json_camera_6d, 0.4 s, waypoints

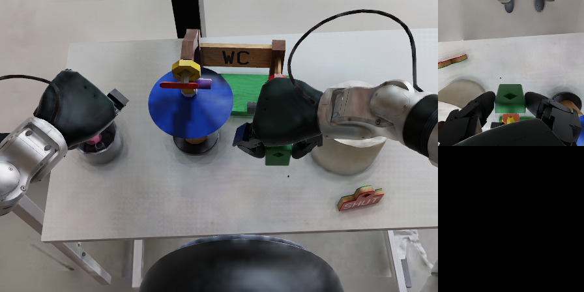R 82 5 697, 5 46 89, -100 -1 6, 35, tips -15 64 132, -16 108 129, -50 44 61. L -184 -25 699, -8 32 94, 73 -62 28, 39, tips 29 62 122, 32 109 128, 53 42 46. Camera 766, -3 -46 -89
{"right": {"position": [0.082, 0.005, 0.697], "rotation": [-0.035, 0.888, -0.458, -0.998, -0.007, 0.064], "gripper": 0.035, "thumb": [-0.015, 0.064, 0.132], "index": [-0.016, 0.108, 0.129], "middle": [-0.050, 0.044, 0.061]}, "left": {"position": [-0.184, -0.025, 0.699], "rotation": [-0.678, -0.712, 0.185, 0.731, -0.623, 0.279], "gripper": 0.039, "thumb": [0.029, 0.062, 0.122], "index": [0.032, 0.109, 0.128], "middle": [0.053, 0.042, 0.046]}}

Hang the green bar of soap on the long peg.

{"right": {"position": [0.080, -0.001, 0.694], "rotation": [-0.053, 0.892, -0.450, -0.998, -0.035, 0.048], "gripper": 0.000, "thumb": [-0.015, 0.064, 0.132], "index": [-0.016, 0.108, 0.129], "middle": [-0.050, 0.044, 0.061]}, "left": {"position": [-0.184, -0.024, 0.699], "rotation": [-0.677, -0.712, 0.186, 0.731, -0.623, 0.278], "gripper": 0.045, "thumb": [0.029, 0.063, 0.122], "index": [0.032, 0.108, 0.128], "middle": [0.053, 0.042, 0.046]}}
